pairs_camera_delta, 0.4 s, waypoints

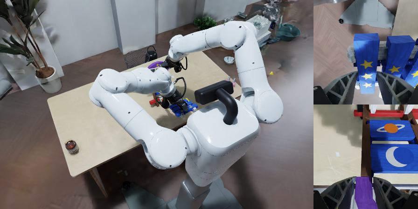R 63 -221 1308, -21 28 94, -87 38 -31, 24. L 152 22 1157, 56 55 62, -45 -43 78, 26. Camera 1099, 0 -62 -78

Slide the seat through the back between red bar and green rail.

R: position x=-1 y=-2 z=+0 rotation rx=+0.1 ry=+0.0 rz=+0.1 grip=-24 | L: position x=-5 y=-6 z=+3 rotation rx=-1.0 ry=+0.8 rz=-0.6 grip=-26
